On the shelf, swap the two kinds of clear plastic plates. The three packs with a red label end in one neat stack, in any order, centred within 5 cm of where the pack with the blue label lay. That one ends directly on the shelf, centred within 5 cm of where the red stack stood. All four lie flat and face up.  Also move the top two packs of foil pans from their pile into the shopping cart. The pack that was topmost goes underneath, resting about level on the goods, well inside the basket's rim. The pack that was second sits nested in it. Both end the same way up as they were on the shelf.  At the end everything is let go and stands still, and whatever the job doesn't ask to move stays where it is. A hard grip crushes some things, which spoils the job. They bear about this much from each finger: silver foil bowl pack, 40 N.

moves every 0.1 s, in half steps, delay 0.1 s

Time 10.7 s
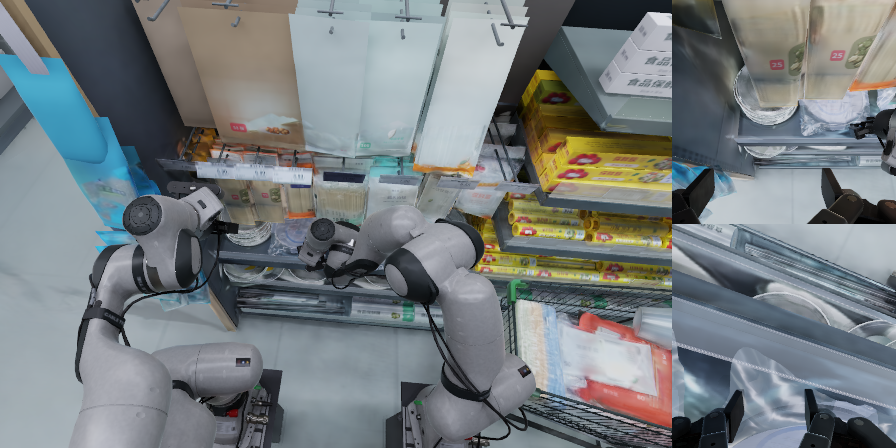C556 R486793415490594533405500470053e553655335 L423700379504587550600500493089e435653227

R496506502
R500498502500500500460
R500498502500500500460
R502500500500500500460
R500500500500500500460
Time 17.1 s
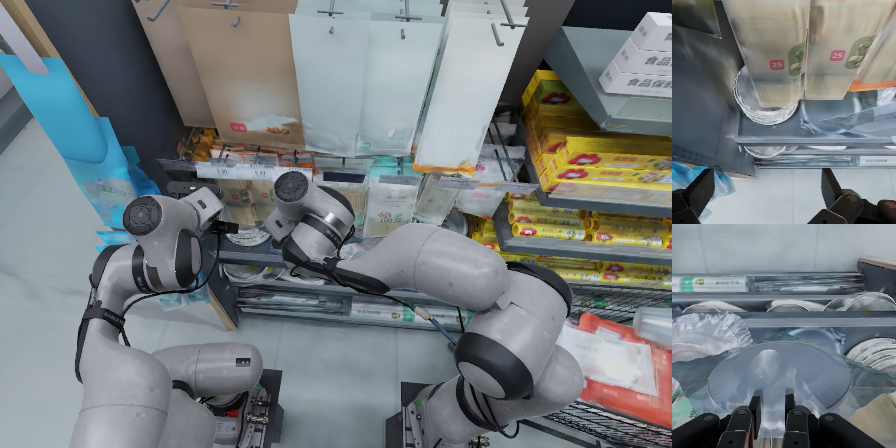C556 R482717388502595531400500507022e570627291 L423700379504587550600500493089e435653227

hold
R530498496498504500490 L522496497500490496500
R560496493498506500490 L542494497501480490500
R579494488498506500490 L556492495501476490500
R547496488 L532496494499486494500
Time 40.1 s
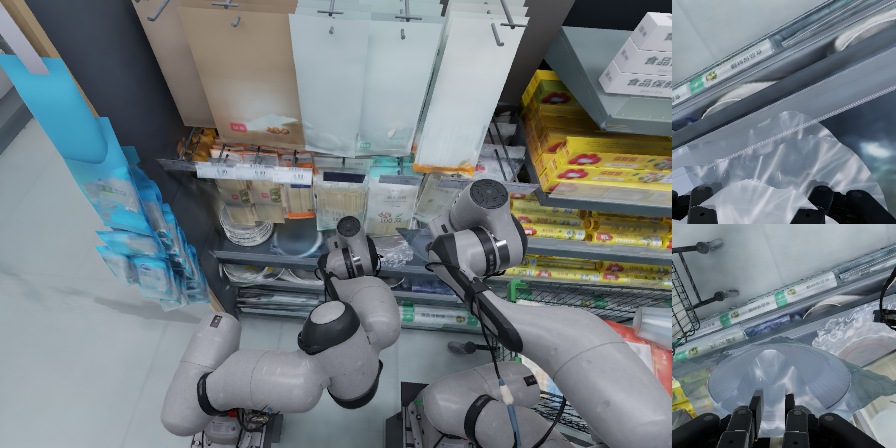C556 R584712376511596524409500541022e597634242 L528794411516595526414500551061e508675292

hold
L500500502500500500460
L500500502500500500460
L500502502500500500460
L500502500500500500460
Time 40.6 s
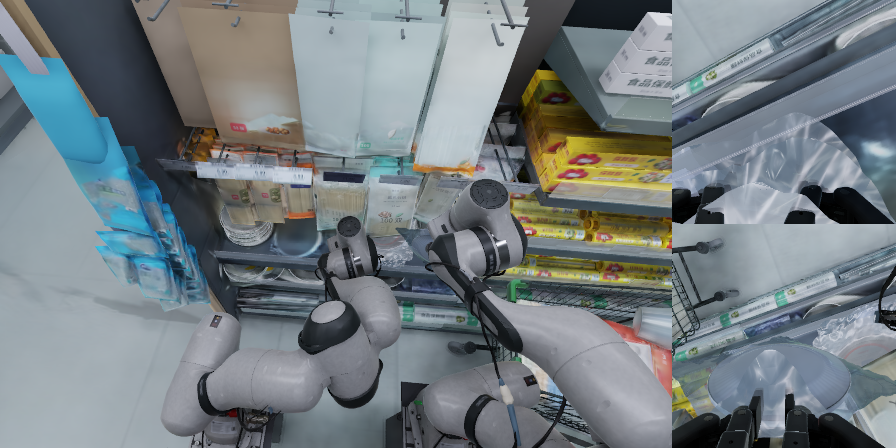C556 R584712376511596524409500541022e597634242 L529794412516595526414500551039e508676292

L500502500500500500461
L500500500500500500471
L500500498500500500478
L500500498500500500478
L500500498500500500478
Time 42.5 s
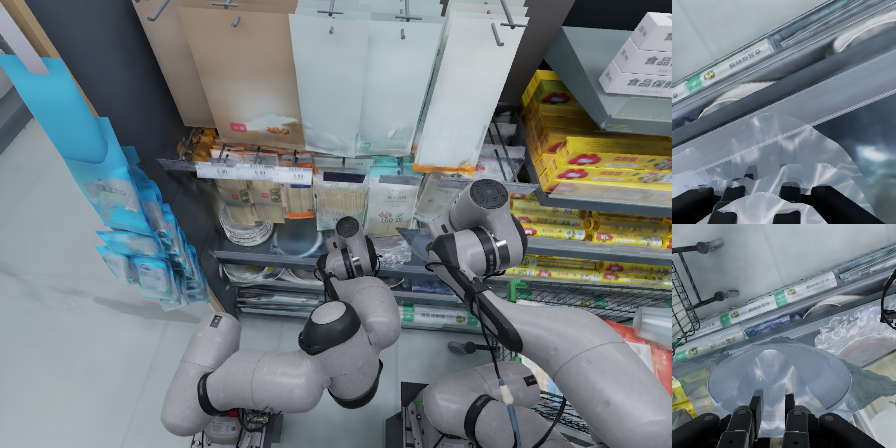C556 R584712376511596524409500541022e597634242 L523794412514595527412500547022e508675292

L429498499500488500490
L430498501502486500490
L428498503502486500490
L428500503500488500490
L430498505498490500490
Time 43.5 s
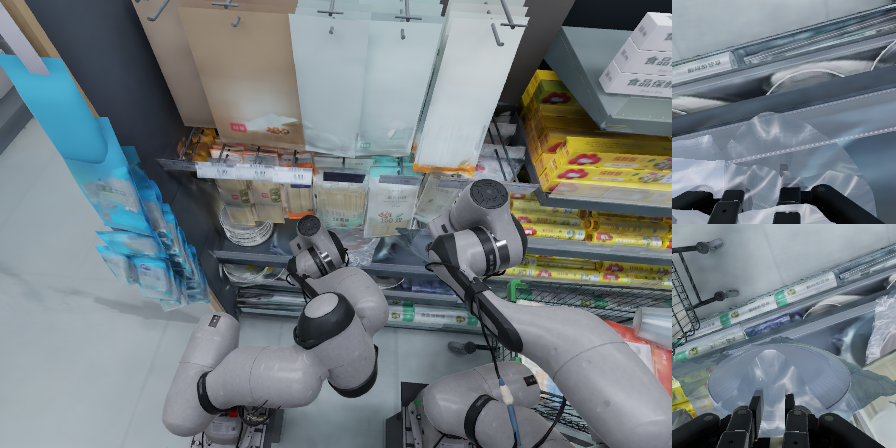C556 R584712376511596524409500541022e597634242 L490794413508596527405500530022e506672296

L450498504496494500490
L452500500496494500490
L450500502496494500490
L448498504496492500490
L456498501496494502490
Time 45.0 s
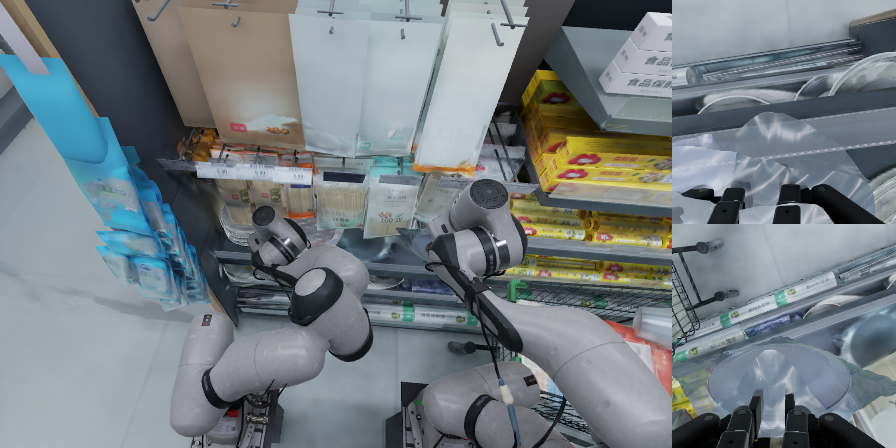C556 R584712376511596524409500541022e597634242 L455794414504598521402499521022e503671310

L486500502
L484500502
L488500501
L488500503498500498517
L488498503498500498517
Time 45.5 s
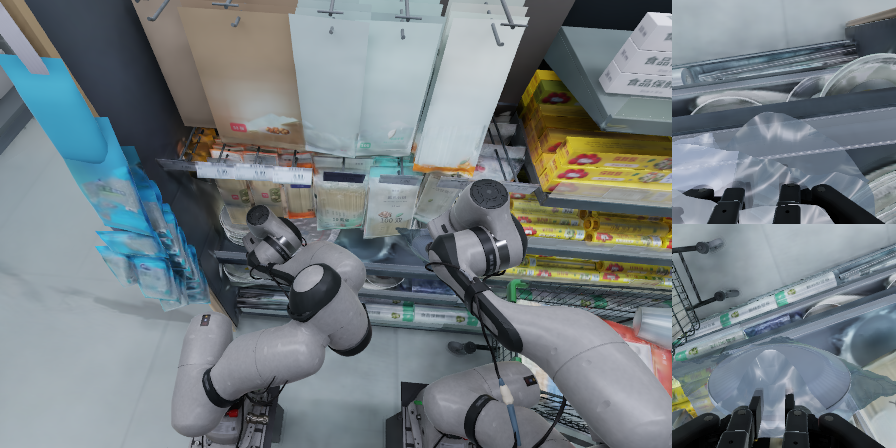C556 R584712376511596524409500541022e597634242 L452794414504598521402500521022e503671312

L486498504500500500517
L494500503500500500509
hold
hold
hold
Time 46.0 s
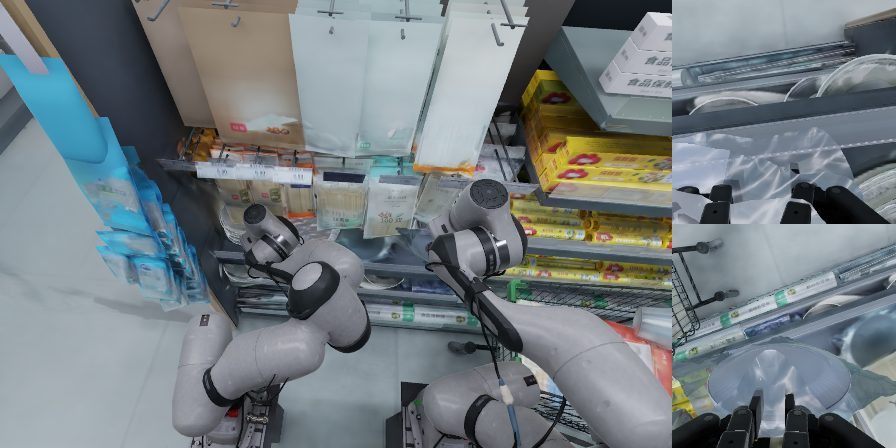C556 R584712376511596524409500541022e597634242 L450794414505598520402500521039e502671313

hold
hold
R471500512502496500490 L500480496
R442500523504492500490 L499458490
R425502532504490500490 L498440484
R458502519 L500464484
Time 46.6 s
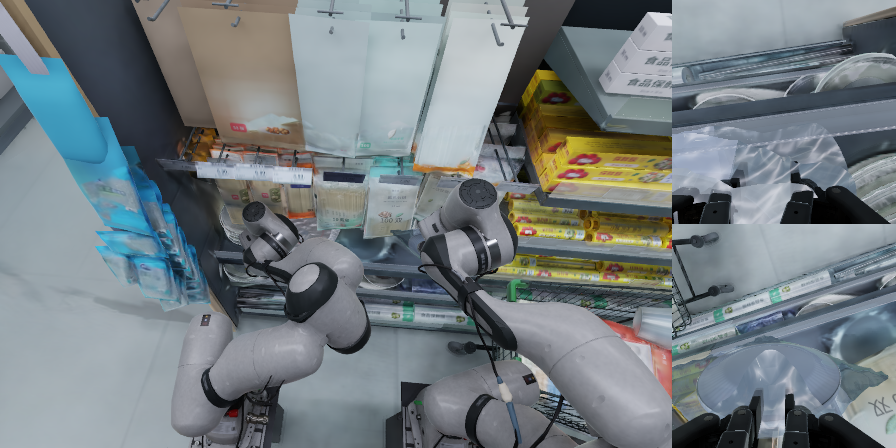C556 R576712378510596526407500537022e597633244 L450789414505598521402500521039e501668311

R462500519502494500490 L496470486
R448498523504492500490 L492462487
R427502529504490500490 L494444483
R456504522 L500464482
R460500519502494500490 L491470479504500500540
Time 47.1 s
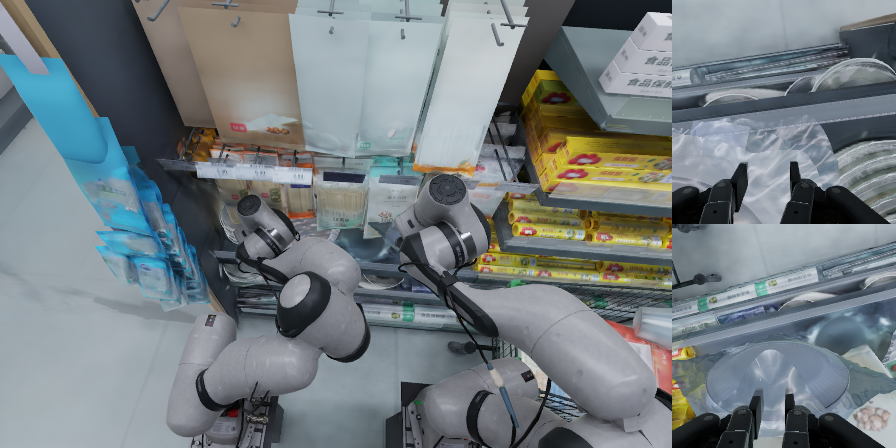C556 R563712384510595529405500531022e595629252 L449778411505598521402500521039e499661304

R448498523504492500490 L479464474508500499540
R427500529504490500490 L478446467512500497540
R458504521 L491466475508500497538
R462500521502494500490 L483468476512500499529
R448498521504492500490 L472462471516500498520
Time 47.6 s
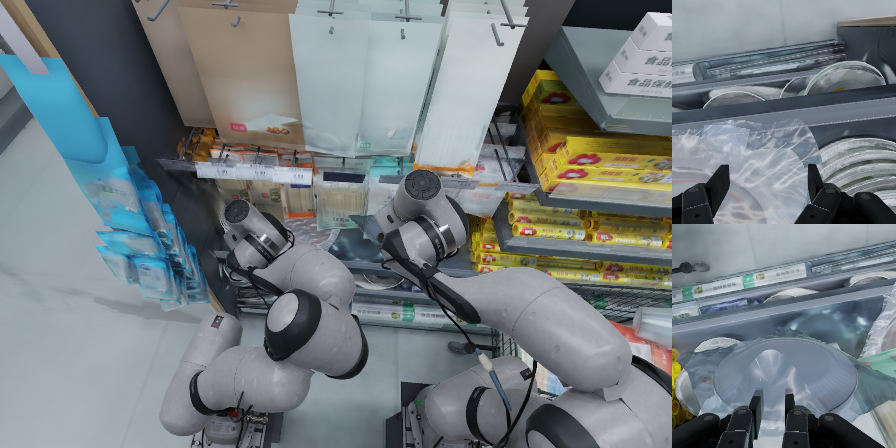C556 R551712390508594532403500524022e592627260 L445769406506596528402500520073e496656294

R427500529506490499490 L462450456520502496511
R458504521504494500490 L484470468512502497500
R470518518502494500490 L497490490
R462534519504494500490 L501500506
R460532517 L496500502
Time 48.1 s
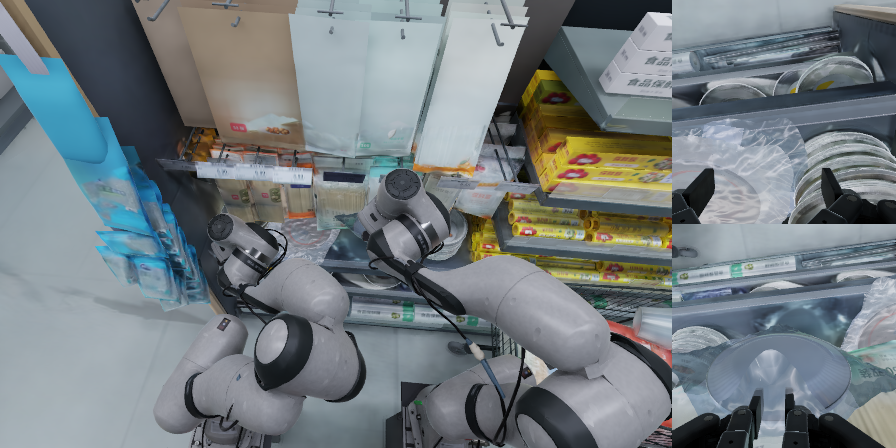C556 R539713394506593536402500517022e589625266 L441762400508592537402500521089e495653284

R483546510
R504552501
R502566502
R499570504
R501566506
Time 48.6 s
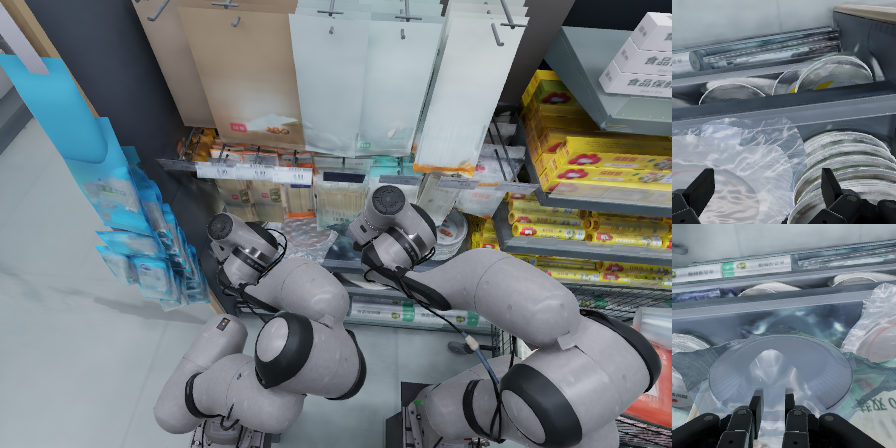C556 R535728396506593537401500516022e585624274 L440762400508593537402500521089e495653285

R500566502
R498568496
R497566492
R499556490
R500554482
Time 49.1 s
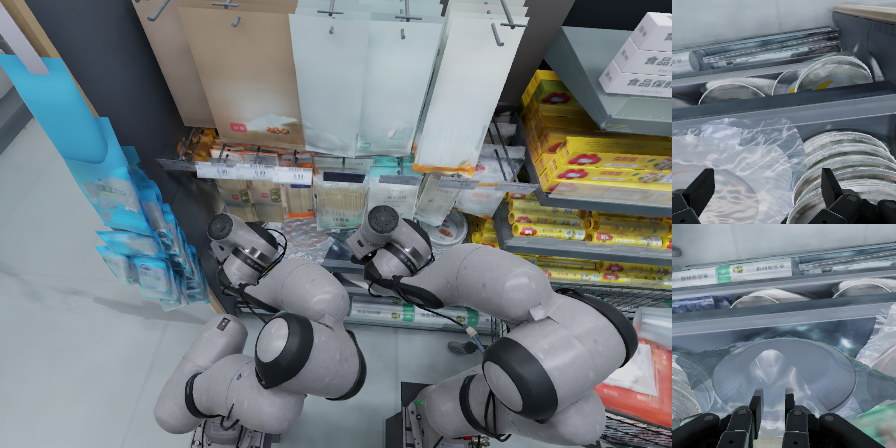C556 R535745394506593537401500516022e581624282 L440762400508593537402500521089e495654285

R499554474504500500490
R497546472
R498544470
R500546468504500500490
R496544468
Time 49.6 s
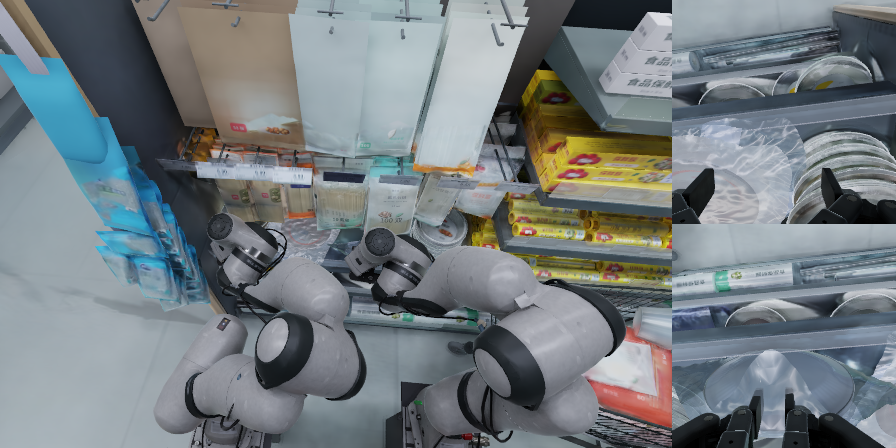C556 R535756388507592539401500516022e579625287 L440762400508593537402500521089e495654285

R498552480
R499556494
R497548494
R500546514
R502546532
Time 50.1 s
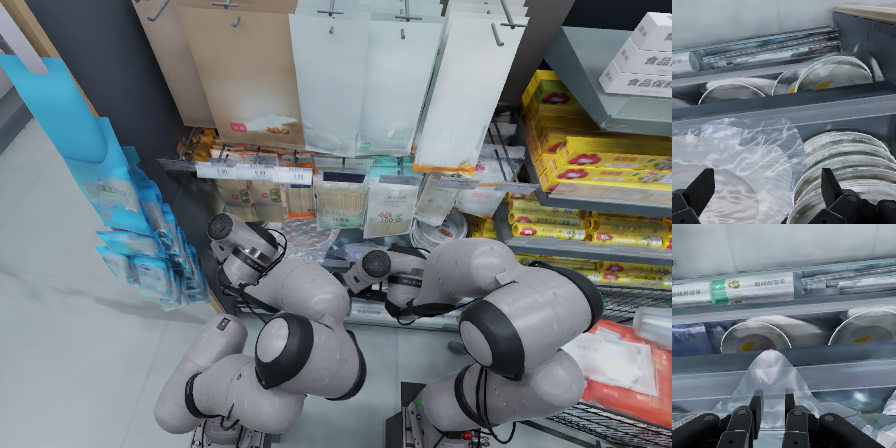C556 R534769384506591540401500516022e576628299 L440762400508593537402500521089e495654285

R504558546
R502546562
R501526570
R501532560
R502540550490500501490
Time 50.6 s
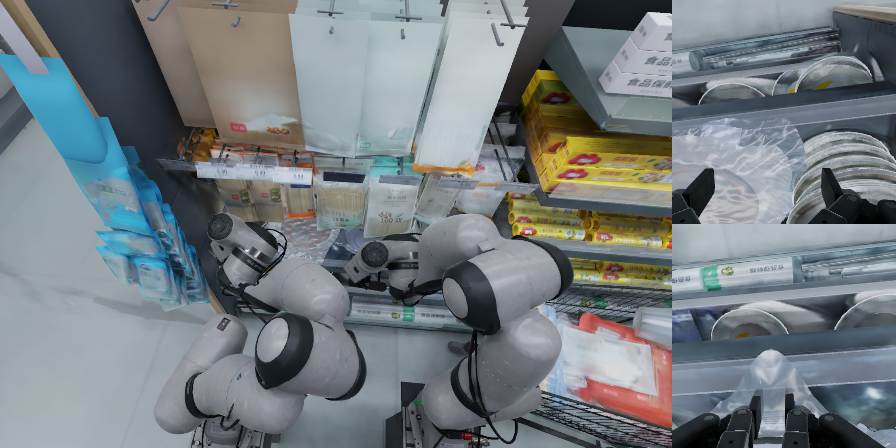C556 R535780397507591540401500516022e575633314 L440762400508593537402500521089e495654285

R503542544480500504490
R501544526470500506490
R498548518467500506490
R497530506478500503522
R494508503494498501522
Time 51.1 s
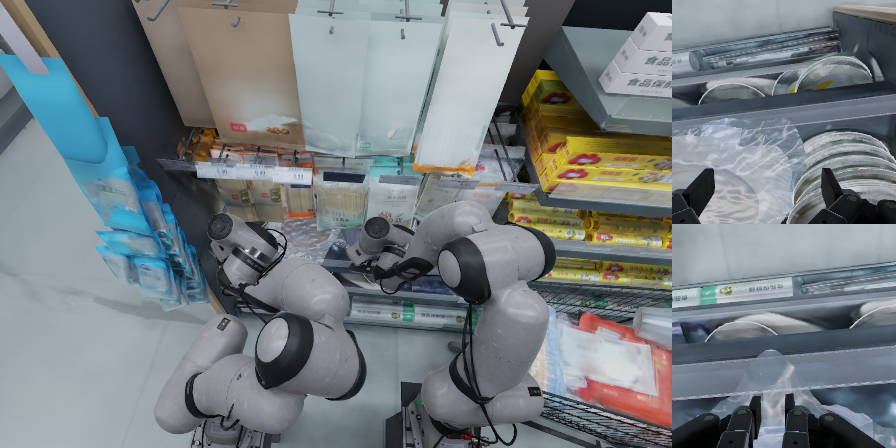C556 R536791405504598521401500516022e577641327 L440762400508593537402500521089e495654285

R498496496502500500522
R501498496500500500515
R502504500500500500506
R502504500
hold
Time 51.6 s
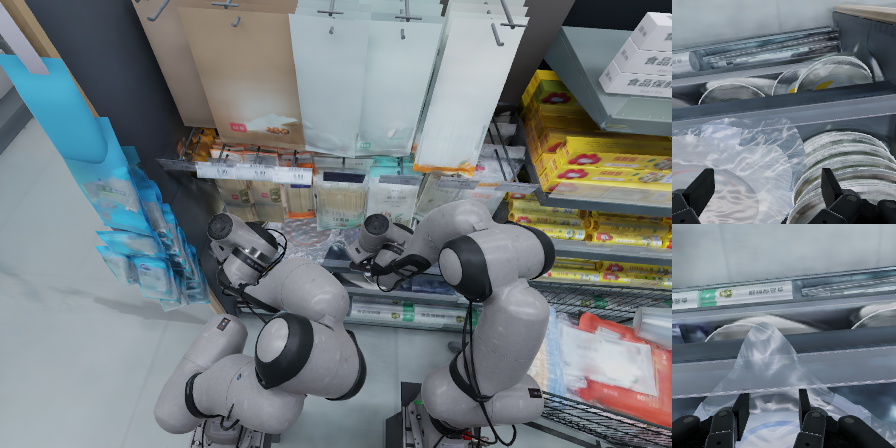C556 R536791405504598521401500516044e578641328 L440762400508593537402500521089e495654285

hold
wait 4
R499470494
R498440486
R500438484
R507448473500504500500
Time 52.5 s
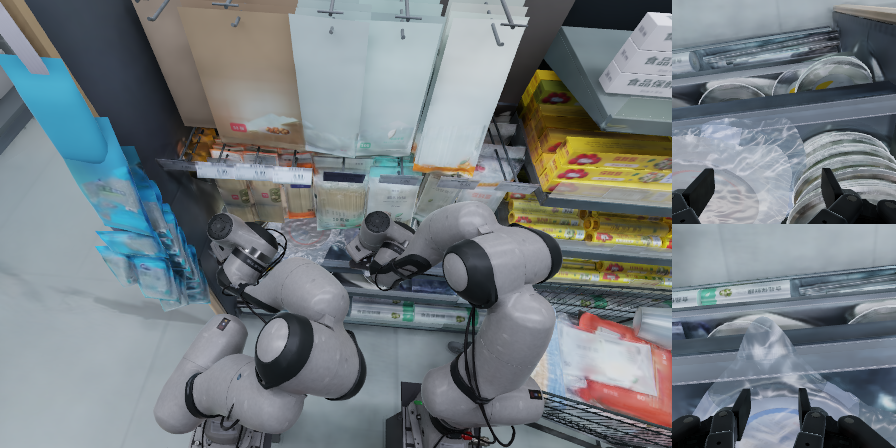C556 R536784404504598522401500516044e579638323 L440762400508593537402500521089e495654285

R510454467500506502500
R514454468
R519454459506510501500
R524466451508518503500
R532464448510518503500
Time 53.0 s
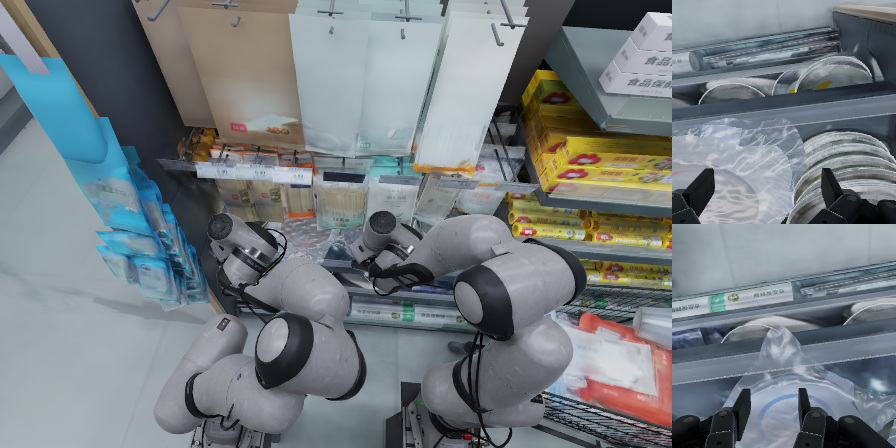C556 R538772397504597524403498523044e578630308 L440762400508593537402500521089e495654285

R522474463506512501500
R513480472504510501500
R511486474504510501500
R517480472506508501500
R513484474506506499500
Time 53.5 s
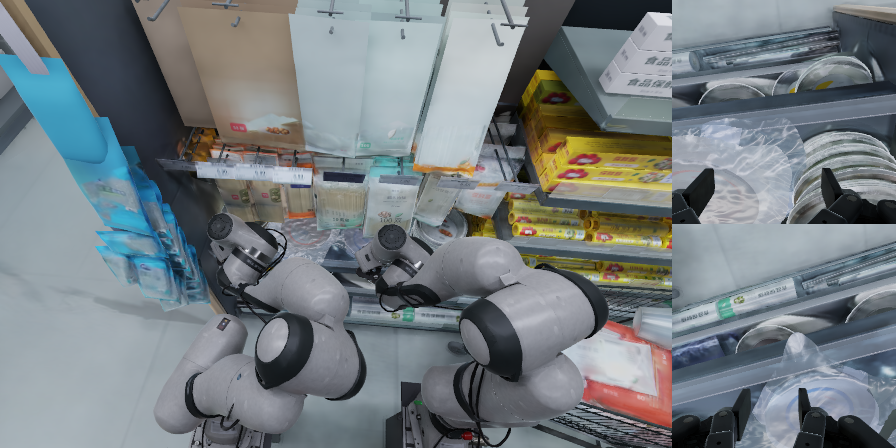C556 R544765388506595531406495534044e576626292 L440762400508593537402500521089e495654285

R510490481502506500500
R508492485502506500500
R508492487
R508492487502504500500
R506492487
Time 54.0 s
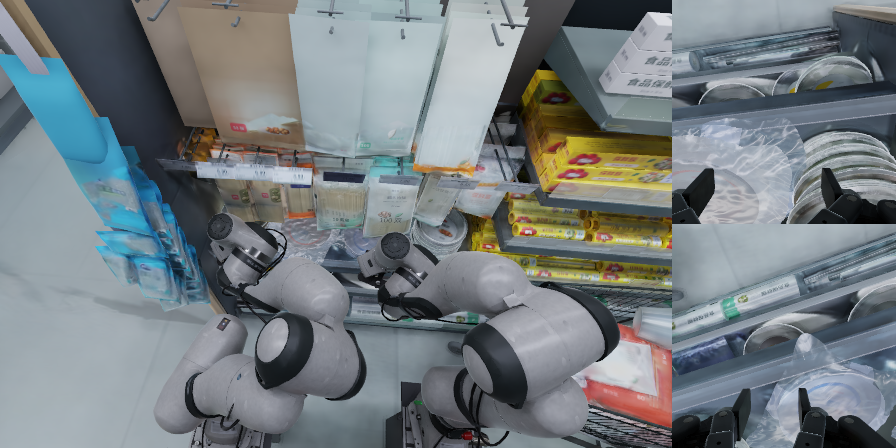C556 R546763384507594532408494538044e576625285 L440762400508593537402500521089e495654285

R506492487502504502500
R507494489
R505498493
hold
hold
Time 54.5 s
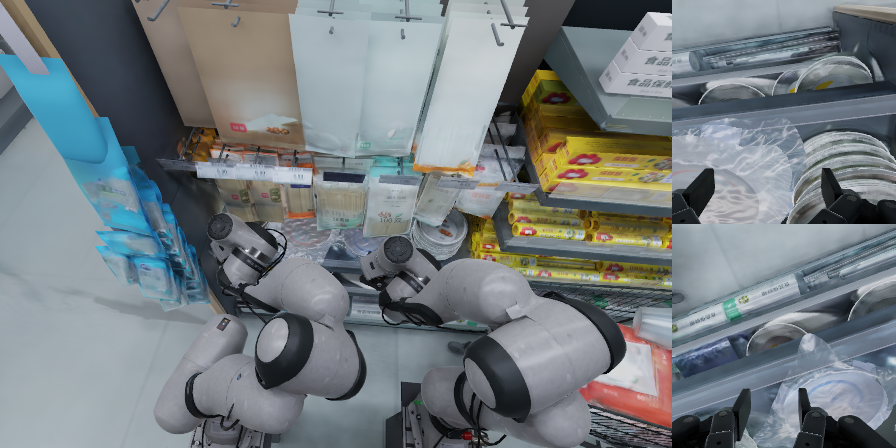C556 R547762382507594533409493540044e575625281 L440762400508593537402500521089e495654285

hold
R471502510507494495460
R444504517517488492460
R428508523521488493463
R436508524519490494473
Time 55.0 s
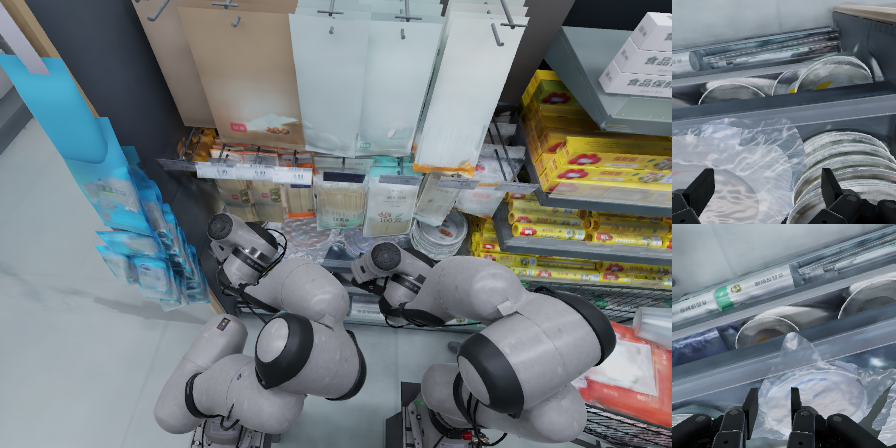C556 R539762384508591541406493534026e573625284 L440762400508593537402500521089e495654285

R435504526521488493482
R431504525521488491492
R435506524521488493500
R435506526521488493500
R435506524521488493500
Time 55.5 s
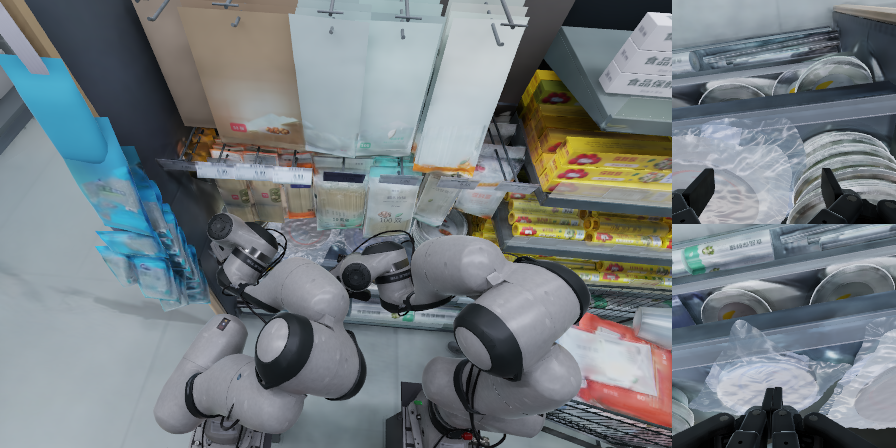C556 R520763391508580559402495520004e574628300 L440762400508593537402500521089e495654285

R437512530519490494496
R440516538519488494514
R460516531514492496500
R472524538506498499500
R478528549502500500492
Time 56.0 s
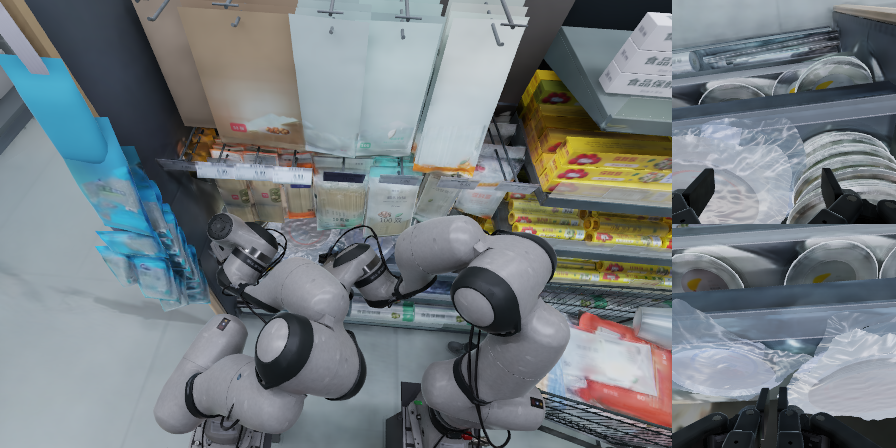C556 R508766397506572569401497512015e575634316 L440762400508593537402500521089e495654285

R479524541500500500486
R487532542500498500489
R490526548
R491528541
R492532535
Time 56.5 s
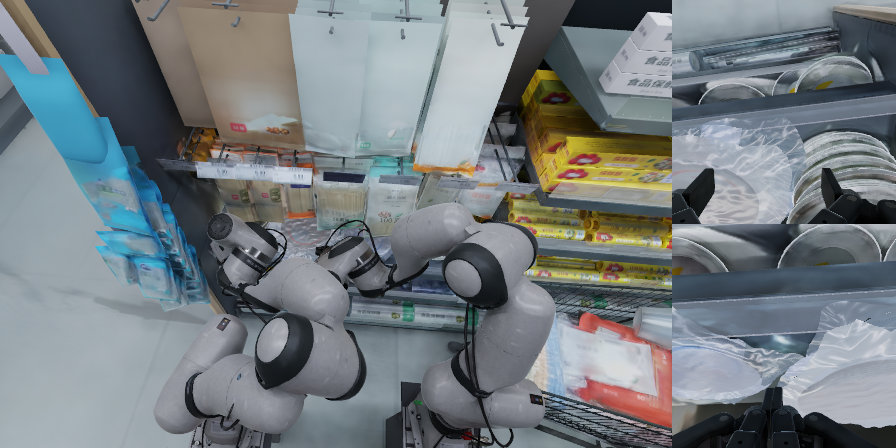C556 R505775410506572569401498511004e575643329 L440762400508593537402500521089e495654285

R494524535
R490522535
R490524530
R484508520
R478498515
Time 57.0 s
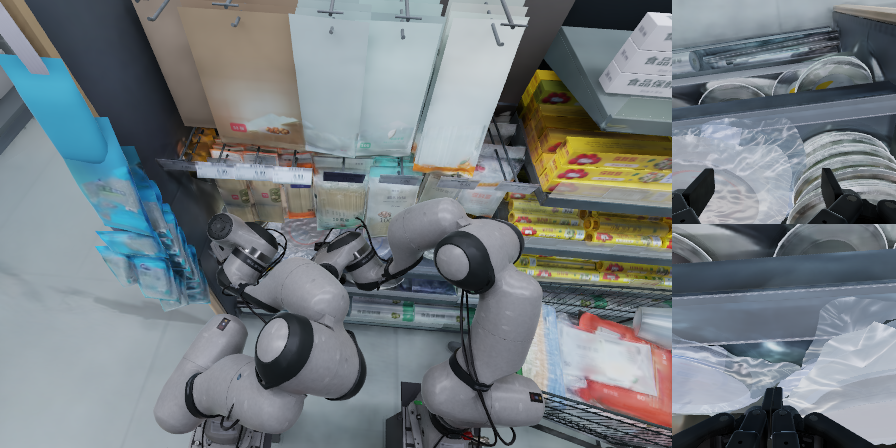C556 R503780416506572570401498511004e575649337 L440762400508593537402500521089e495654285

R473498513
R476500515
R488480487
R501458460
R514442438
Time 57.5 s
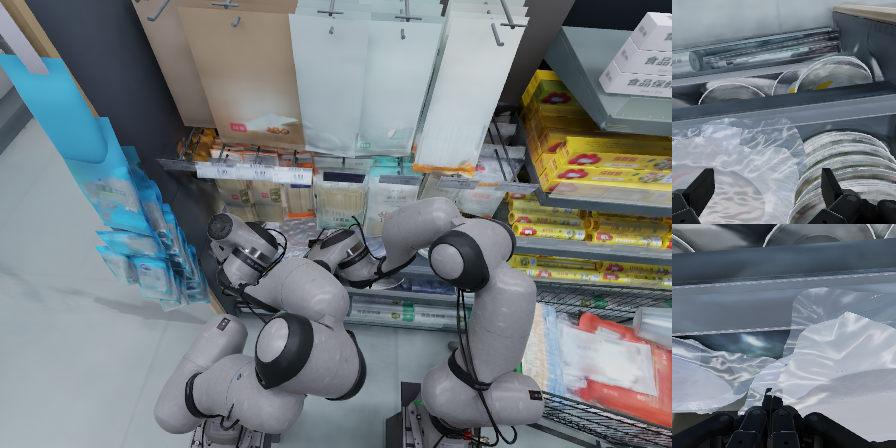C556 R498778417506571570401497511004e573650337 L440762400508593537402500521089e495654285

R523444439
R540468449492506503540
R555480455485512506540
R556484463483512506537
R556482465485510506528
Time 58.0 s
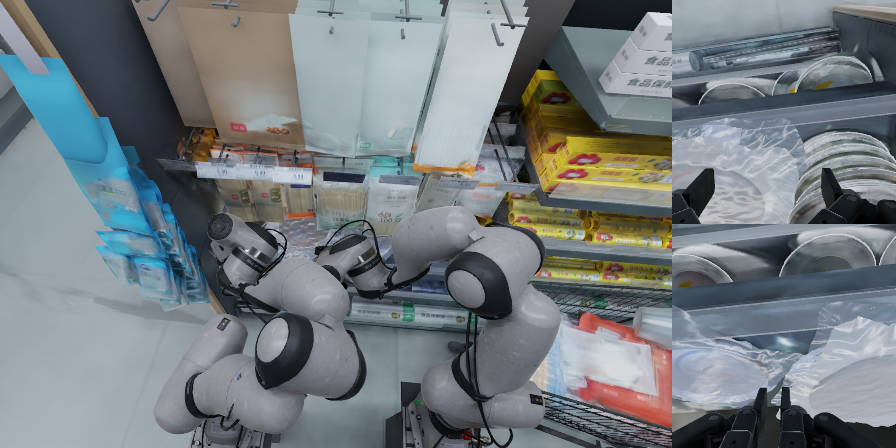C556 R507768403508576565401496517020e575637321 L440762400508593537402500521089e495654285

R558486461487512506519
R564488460485512508510
R539490473491506505500
R539490475490506503500
R548492468489510505500
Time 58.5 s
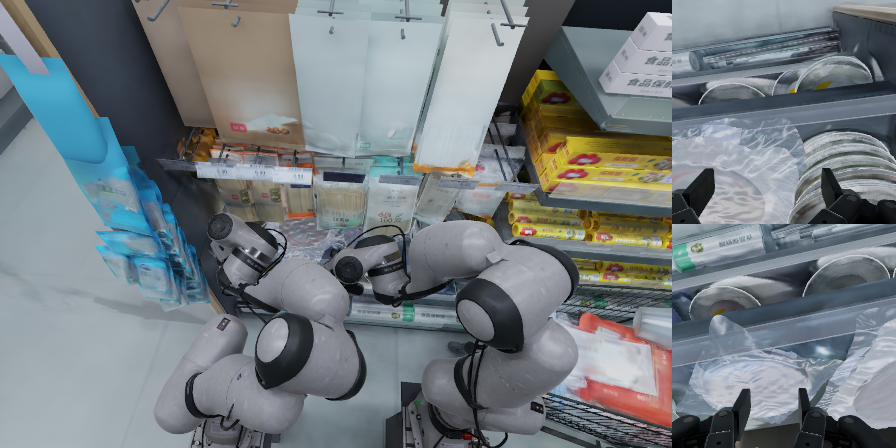C556 R521765394509583554404493527044e576629304 L440762400508593537402500521089e495654285

R562488462485510506500
R543488472490506503500
R530492478492506503500
R528496480492506503500
R534494480492506503500
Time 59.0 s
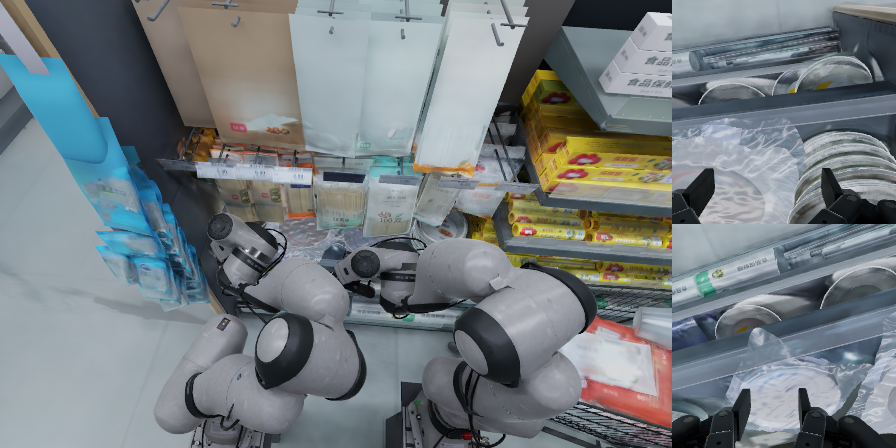C556 R532763388509589546406492534044e573626292 L440762400508593537402500521089e495654285

R524494483494504503500
R516496486494504503500
R517498490
R515498490496502500500
R513496490
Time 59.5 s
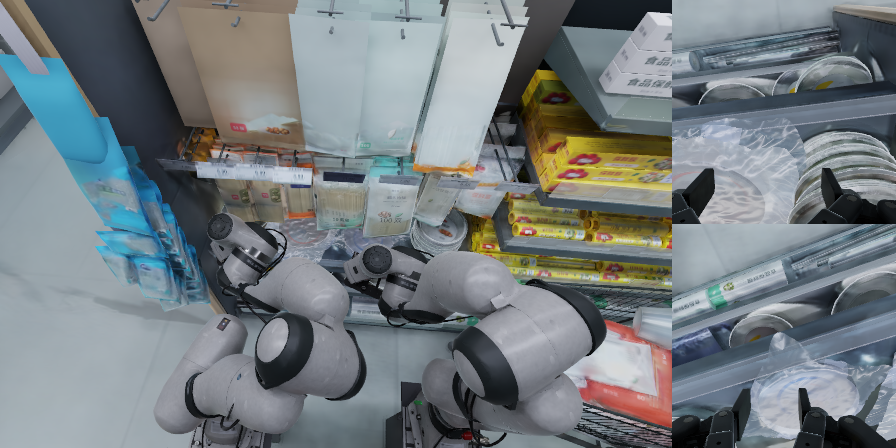C556 R537762385509590542408492538044e572625285 L440762400508593537402500521089e495654285

R513498490496502502500
R513496492
R509498495
R504498498
hold
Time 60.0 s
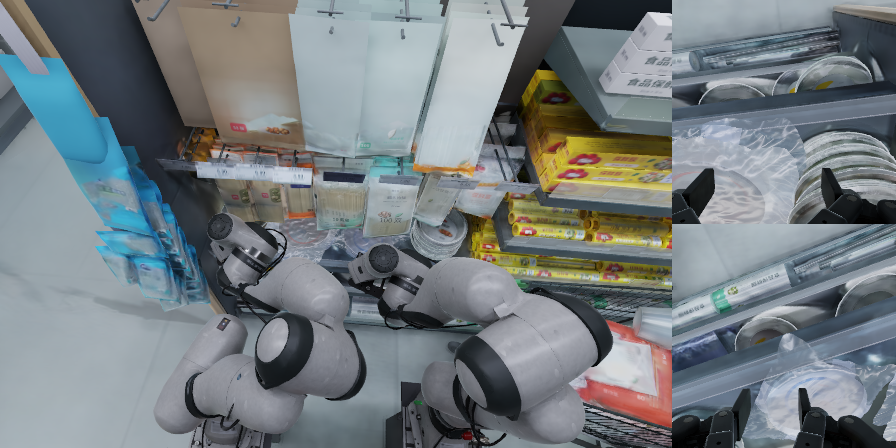C556 R539762383508591540408491539044e572625282 L440762400508593537402500521089e495654285

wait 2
R502500500e500500500
R508494503502504498500e501500496
R519486510504508498500e505498489
R530478514506510497500e508498485
R539472519508510497500e514498480
R547466520512514497500e517498478
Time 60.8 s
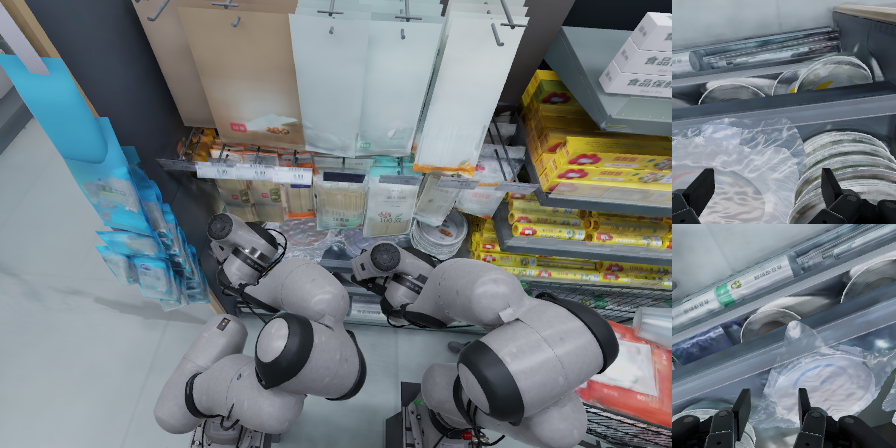C556 R544758385512590542411491544044e574625279 L440762400508593537402500521089e495654285

R553458524514518496500e521498471
R557452523514518496500e526498468
R564448524516520498500e534498468
R565446524518522502500e542500467
R569446522519524504500e548502468
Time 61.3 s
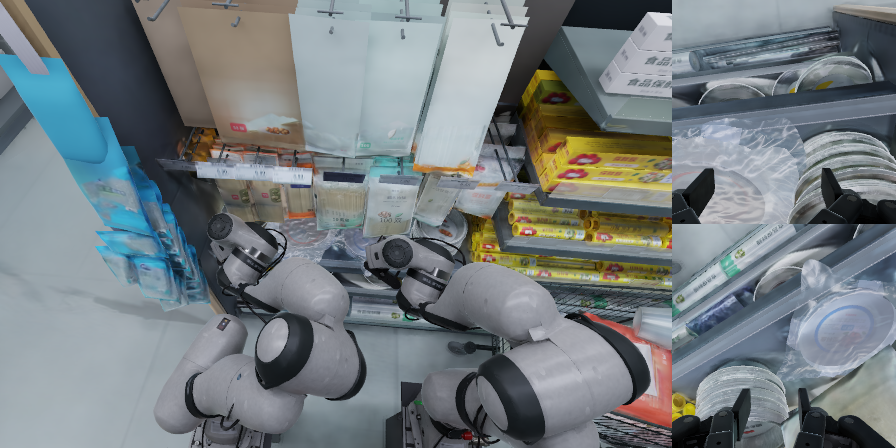C556 R558746392521584550419486557044e580625272 L440762400508593537402500521089e495654285

R571446519519524506500e554504467
R573448517519524506500e562506466
R574454513519524510500e569510471
R572464511518526512500e574514477
R570474509518526514500e578518480
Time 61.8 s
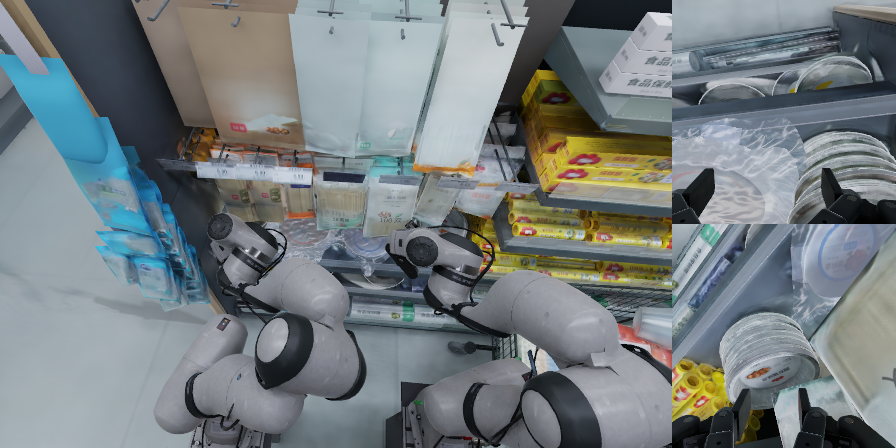C556 R577733396527577558436469571044e595626264 L440762400508593537402500521089e495654285

R567486508516524514500e581520488
R563498506514522516500e584524494
R561510502512522517500e584528498
R553522503510522517500e583532506
R545532502508522517500e578534514
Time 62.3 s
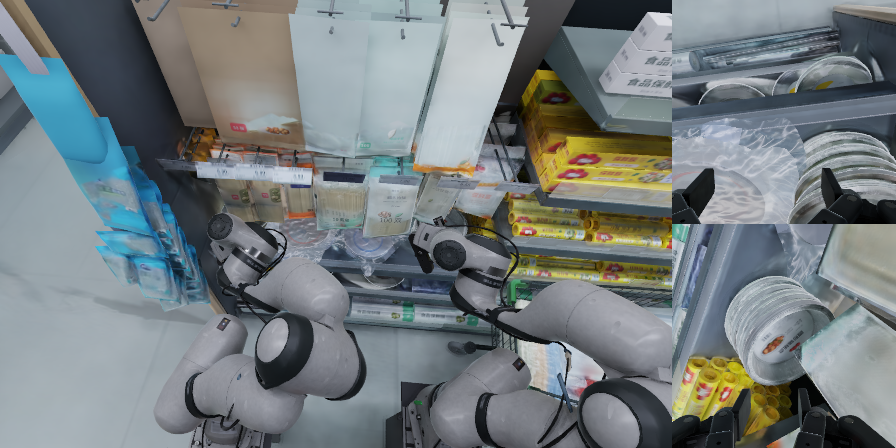C556 R595733398530574561462451578044e616633262 L440762400508593537402500521089e495654285

R538540501506518515500e575534517
R532544500506516513500e567536520
R526550499504516514500e561536523
R518552498501514512500e556534525
R514548498501512510500e547532524
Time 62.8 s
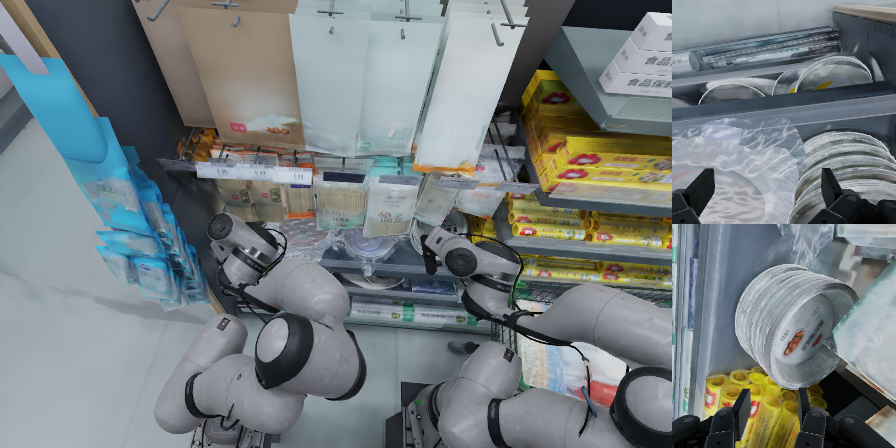C556 R602744397529576559480445581044e631640266 L440762400508593537402500521089e495654285

R510542499501510510500e537528522
R508534499501508508500e528522517
R506526499500504504500e520516514
R504514501e511510509
R504504503e506504503
